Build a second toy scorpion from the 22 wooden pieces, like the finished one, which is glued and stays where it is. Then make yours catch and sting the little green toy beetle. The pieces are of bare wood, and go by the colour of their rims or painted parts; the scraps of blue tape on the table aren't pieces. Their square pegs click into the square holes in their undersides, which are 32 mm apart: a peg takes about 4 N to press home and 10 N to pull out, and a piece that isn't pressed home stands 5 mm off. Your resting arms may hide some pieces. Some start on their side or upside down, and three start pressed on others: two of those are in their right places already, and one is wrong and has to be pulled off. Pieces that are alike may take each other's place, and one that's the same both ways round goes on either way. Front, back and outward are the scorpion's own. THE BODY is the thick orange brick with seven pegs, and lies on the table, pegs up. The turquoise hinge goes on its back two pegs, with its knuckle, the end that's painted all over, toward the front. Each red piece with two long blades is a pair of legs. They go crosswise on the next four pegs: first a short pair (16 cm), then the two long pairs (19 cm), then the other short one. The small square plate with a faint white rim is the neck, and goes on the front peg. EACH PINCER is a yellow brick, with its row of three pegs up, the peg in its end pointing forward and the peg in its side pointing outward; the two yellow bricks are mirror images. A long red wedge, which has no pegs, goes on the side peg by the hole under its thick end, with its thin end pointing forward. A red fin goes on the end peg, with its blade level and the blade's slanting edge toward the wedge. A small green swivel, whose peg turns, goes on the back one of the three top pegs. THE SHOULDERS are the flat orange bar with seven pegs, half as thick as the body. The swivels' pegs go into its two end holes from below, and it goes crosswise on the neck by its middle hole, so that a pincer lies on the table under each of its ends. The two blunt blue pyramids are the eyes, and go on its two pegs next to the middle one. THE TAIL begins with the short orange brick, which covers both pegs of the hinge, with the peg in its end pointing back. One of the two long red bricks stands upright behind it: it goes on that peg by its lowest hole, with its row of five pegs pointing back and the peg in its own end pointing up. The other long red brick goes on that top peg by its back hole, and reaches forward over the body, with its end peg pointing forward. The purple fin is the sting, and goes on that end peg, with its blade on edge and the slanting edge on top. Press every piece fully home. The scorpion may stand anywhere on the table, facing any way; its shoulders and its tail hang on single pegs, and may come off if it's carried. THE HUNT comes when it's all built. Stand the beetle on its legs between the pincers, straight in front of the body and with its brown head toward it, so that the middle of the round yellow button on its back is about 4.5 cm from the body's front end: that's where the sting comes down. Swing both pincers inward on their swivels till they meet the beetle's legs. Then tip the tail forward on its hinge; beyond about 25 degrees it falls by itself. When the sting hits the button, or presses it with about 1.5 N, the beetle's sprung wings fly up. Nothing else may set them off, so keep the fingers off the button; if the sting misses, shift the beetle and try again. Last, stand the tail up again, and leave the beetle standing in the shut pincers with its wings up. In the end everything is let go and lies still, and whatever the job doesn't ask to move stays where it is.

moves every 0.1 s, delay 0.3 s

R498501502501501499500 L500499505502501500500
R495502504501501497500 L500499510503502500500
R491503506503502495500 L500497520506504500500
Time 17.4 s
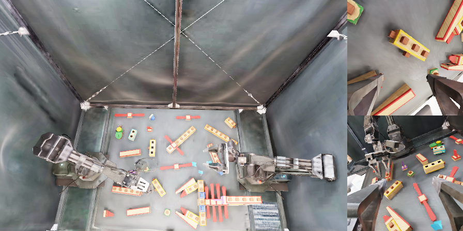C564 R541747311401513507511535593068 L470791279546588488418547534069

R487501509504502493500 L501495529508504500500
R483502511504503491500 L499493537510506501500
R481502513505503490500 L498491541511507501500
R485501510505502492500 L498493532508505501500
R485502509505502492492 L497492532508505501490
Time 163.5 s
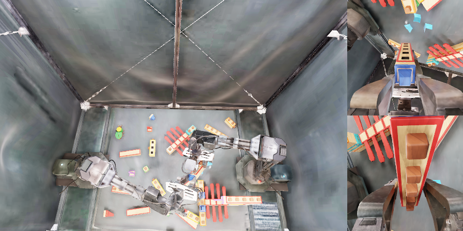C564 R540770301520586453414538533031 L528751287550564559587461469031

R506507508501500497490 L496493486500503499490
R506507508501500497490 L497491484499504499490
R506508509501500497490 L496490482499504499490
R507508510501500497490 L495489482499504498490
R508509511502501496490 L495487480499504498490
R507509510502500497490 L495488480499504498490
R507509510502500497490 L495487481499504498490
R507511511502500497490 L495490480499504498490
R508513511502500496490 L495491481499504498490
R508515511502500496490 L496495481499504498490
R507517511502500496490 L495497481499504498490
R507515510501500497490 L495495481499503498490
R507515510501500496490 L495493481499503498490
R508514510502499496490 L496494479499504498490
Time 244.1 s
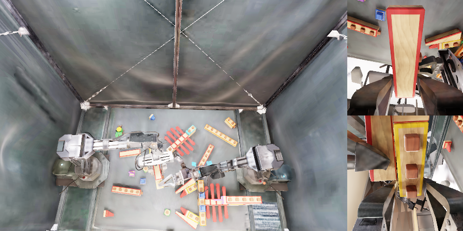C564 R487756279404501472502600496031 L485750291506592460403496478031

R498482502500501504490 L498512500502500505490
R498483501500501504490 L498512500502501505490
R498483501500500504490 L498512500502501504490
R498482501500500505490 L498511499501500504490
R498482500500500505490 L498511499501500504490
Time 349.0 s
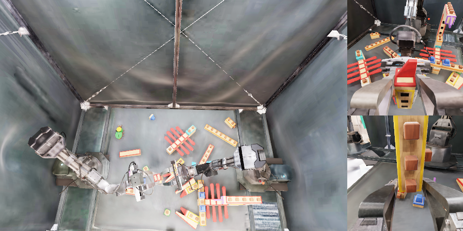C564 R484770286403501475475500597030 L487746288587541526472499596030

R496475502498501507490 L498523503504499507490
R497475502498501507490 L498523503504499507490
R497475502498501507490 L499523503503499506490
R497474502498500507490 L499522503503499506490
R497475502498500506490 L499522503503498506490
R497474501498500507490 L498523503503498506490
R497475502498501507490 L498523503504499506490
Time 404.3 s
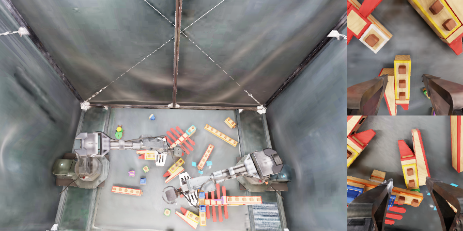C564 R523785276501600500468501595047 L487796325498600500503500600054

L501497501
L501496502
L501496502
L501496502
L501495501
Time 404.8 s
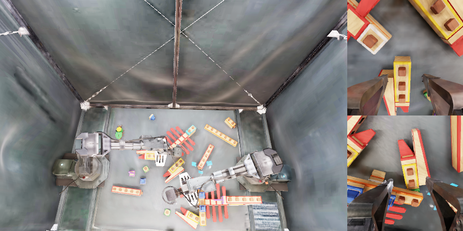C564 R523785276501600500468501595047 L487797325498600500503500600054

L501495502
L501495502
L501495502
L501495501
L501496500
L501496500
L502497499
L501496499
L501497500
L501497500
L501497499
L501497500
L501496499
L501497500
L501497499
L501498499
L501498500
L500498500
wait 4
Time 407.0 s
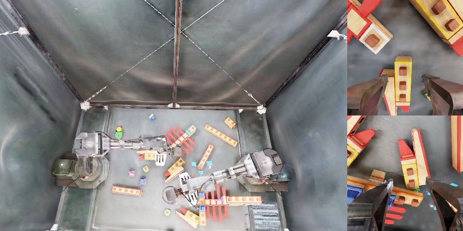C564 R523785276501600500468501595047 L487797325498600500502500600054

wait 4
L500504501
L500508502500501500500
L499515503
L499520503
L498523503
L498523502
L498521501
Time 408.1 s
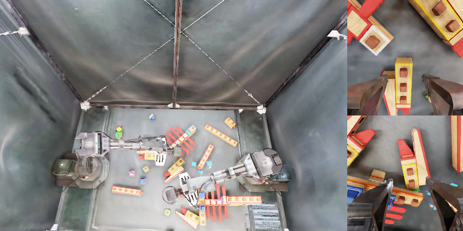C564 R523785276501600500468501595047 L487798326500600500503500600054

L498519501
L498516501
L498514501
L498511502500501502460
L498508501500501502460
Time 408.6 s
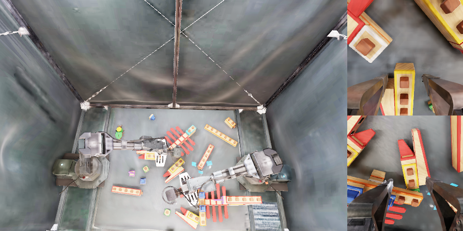C564 R523785276501600500468501595047 L487804326501600500502500600054

L497506501500501502460
L497506501500501502469
L498507501500501502469
L498507501500501502469
L498501501
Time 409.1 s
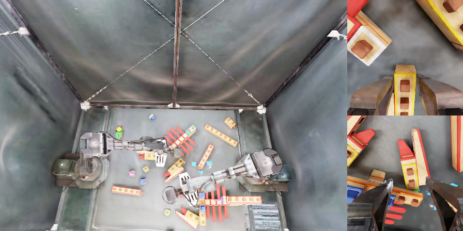C564 R523785276501600500468501595047 L487806326500600500503500600031

L498496500
L498487501
L500477502
L503471507500495499490
L505469513500490498490
L505476519500484499490
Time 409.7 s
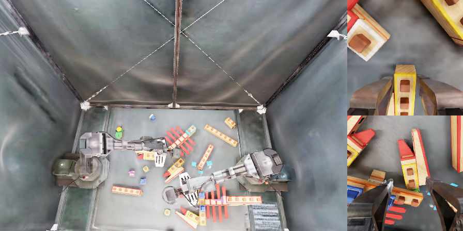C564 R523785276501600500468501595047 L485805326497600500503500600031

L504481523501481499490
L504486524501479499490
L503490525501479499490
L503491525501479499490
L502495525500480499490
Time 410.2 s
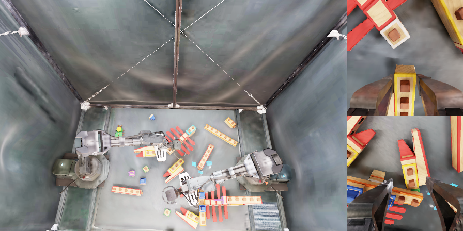C564 R523785276501600500468501595047 L485796331497600499484500599031

L502497523500481499490
L501499522500482500490
L501501520500484500490
L500502519500485500490
L500504518500486500490
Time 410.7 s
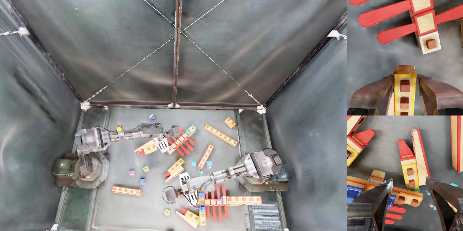C564 R523785276501600500468501595047 L485792342499600499452500588031

L500505517500487501490
L499510516500489501490
L498514515500491500490
L500511510501495500490
L498514506
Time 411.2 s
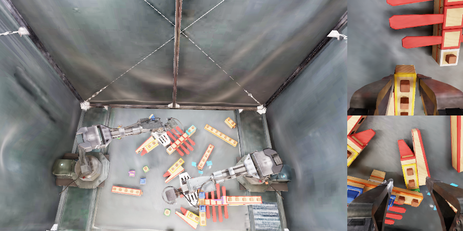C564 R523785276501600500468501595047 L483793348499600499436500577031

L497516503
L497517503
L497513502
L496513502
L496513503
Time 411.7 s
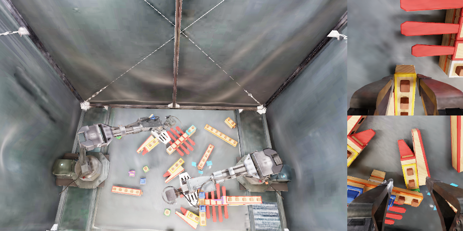C564 R523785276501600500468501595047 L483797351500600500432501573031

L497513503
L497511502
L497510502
L497510502
L497509502
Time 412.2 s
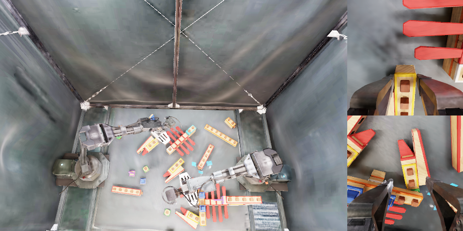C564 R523785276501600500468501595047 L483800352500600500431501573031

L497507502
L498506501
L497506501
L498506501
L498506501
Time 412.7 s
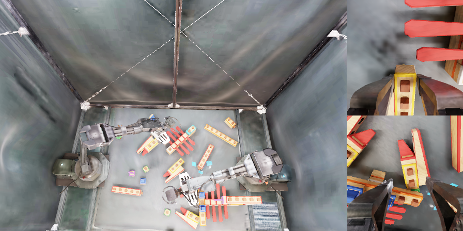C564 R523785276501600500468501595047 L482802352500600500431501572031

L498506501
L499505501
L498505501
L498505502
L498505502
L498505501
L499505501
L498505501
L498505501
L498505501
L498505501
L498505501
L498505501
L498505502
L498505501
L498505501
L498505501
L498505502
L498505502
L498504501
L499503500
L499503500
L502504503500499501490
L505506505
L506507506
L507505507
L506505505
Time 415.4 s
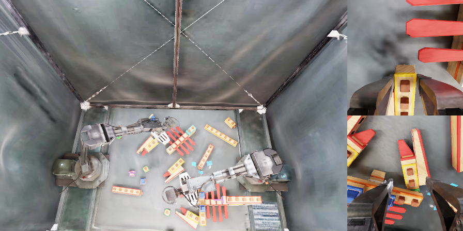C564 R523785276501600500468501595047 L482803352499600499431500572031

L505504505
L505504504
L504504503
L503504503
L504505502
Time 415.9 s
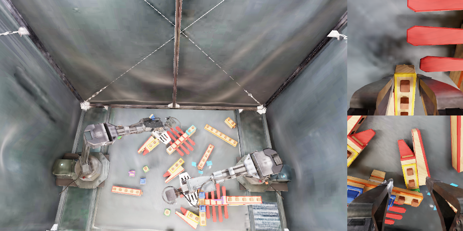C564 R523785276501600500468501595047 L483806354498600499431500572031

L503505503500499499517
L504505502500499499517
L503505502500499500514
L501503501
L501502501
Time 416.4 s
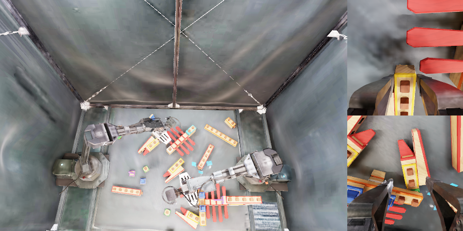C564 R523785276501600500468501595047 L483806354499600499431500572038

L502501502
L502501501
R496501501 L502496501
R491500501499499500500 L501492501
R482500502498498501500 L503483502
R476501505497498502500 L504474502
R468501509496498503500 L503462505
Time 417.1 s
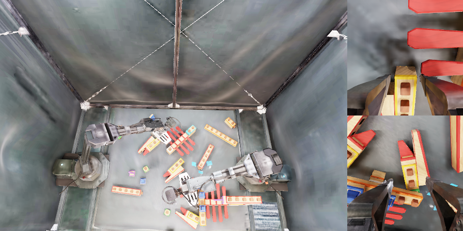C564 R522785275501600500468501595047 L483807354498600499430500572046

R461501511495497504500 L502456508501498497500
R472500508496499503500 L502466508501498497500
R472501509497499503505 L496473514501496498500
R468501510496497504505 L491474520501494499500
R465500512496497505500 L489472523502493498500
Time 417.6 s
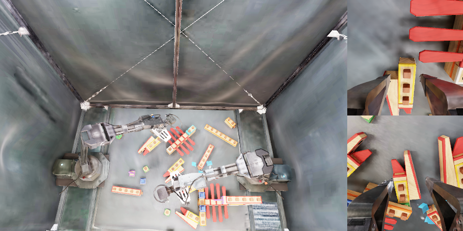C564 R511784277497600494463504593047 L482797355497600498430499571046

R464501517496498505500 L487474524502492498500
R462501518496497506500 L486476524501492498500
R463501518496496506500 L486478523501492498500
R463501520496496506506 L485479523501492498500
R463500523496497507506 L485479522501492498500
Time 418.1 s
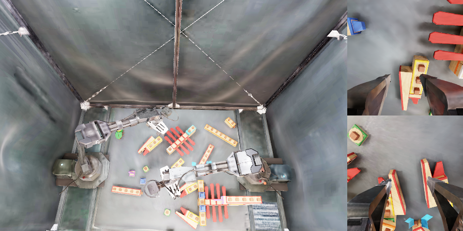C564 R497785282491599489458506590052 L477788362498600498424499565046

R469501520497498506500 L487482519501494498500
R469500522497497507500 L486483519501493499500
R468500524497496507500 L484484519501493499500
R475499519498497506500 L488486516502494498500
R476499523498498506500 L487489515502494498500
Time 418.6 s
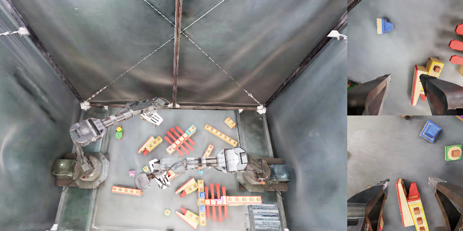C564 R482786290483597484451506587057 L469782371498600498417500556046

R474499524498497508500 L486493515501494499500
R474502525498496508500 L489503511501495499500
R475504528499497508500 L491511507500496500500
R483501519499499505500 L496509503
R488507512499500504500 L499509501
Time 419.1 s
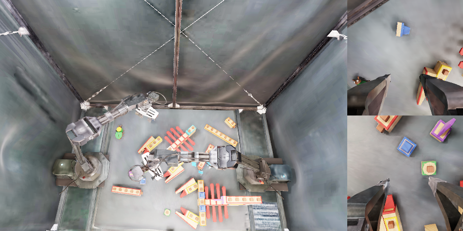C564 R471787299475595480445503584057 L463779377500600499413500548046

R492510509499499503500 L500510500
R493508506499499503500 L500509500
R496508506 L500508500
R497508504 L500508500
R498508503 L500509500
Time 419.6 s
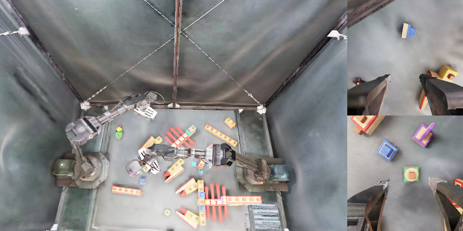C564 R465792305470593478442501582057 L461782378500600499412501547046

R500508502 L500507500
R501507502 L500506500
R501507502 L500504500
R502508502 L500504500
R501507502 L500504500
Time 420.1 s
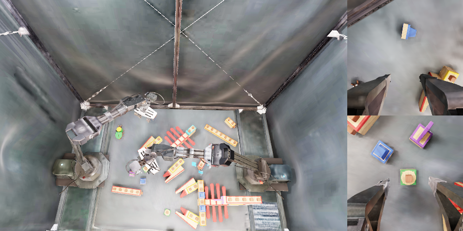C564 R464795306469592478442500582057 L461784378501600500412501547046

R501505502 L500504500
R501504503 L500503500
R501504502
R501501502
hold
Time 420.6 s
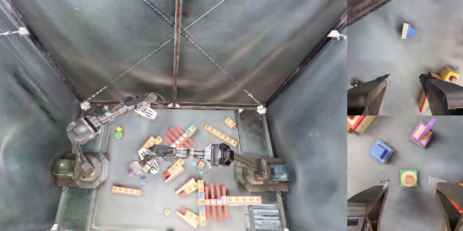C564 R464798306469592478442500582057 L461785378500600499411500546046

R501501502
R501499502
R501500502
R501500503
hold
R501499502
R501499502
R500498502
R501499503
R501499502
R501499502
R501499503
R501499503
R500498501
R500498501
R500498501
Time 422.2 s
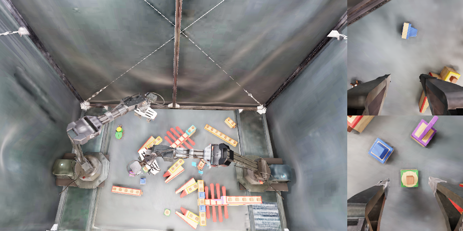C564 R464799306469593478442500582057 L461785378500600499411500546046

R500498502
R500498502
R500498501
R500497501
R500498502
R500497501
R500502502
R500506502
R501512503
R501516503
R502517503
R501514502
R501510502
R501508502
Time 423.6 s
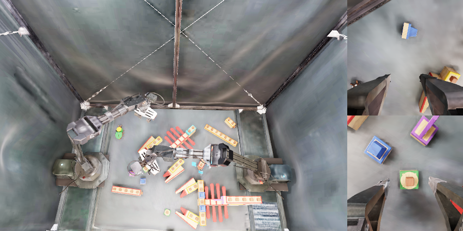C564 R464803307469592478442500582057 L461785378500600499411500546046

R500504501499500501460
R500503501499500500460
R501502502499501500460
R501501502500501500471
R501501502500501500471
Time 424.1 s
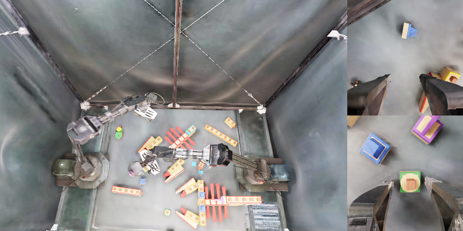C564 R464806307468592478442500582037 L461785378500600499411500546046

R501501501500501500471
R501496502
R501492501
R501483501
R501474502
R503460504
R505449507500499503490
R515450512500498503490
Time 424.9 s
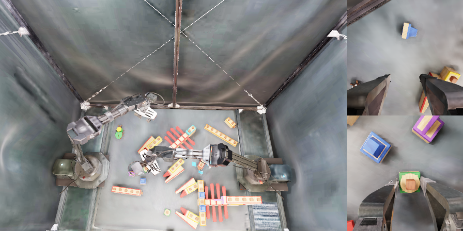C564 R465806307470593478442501582030 L461785378500600499411500546046

R525459516500497502490
R527468516
R531473514500498501490
R534474512500497502490
R534477510499497502490
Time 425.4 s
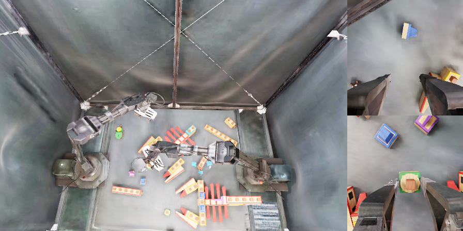C564 R471794310471593477439501580030 L461785378500600499411500546046

R536479510500497502490
R538482509
R532485506499498502490
R533487505
R538489504499498501490
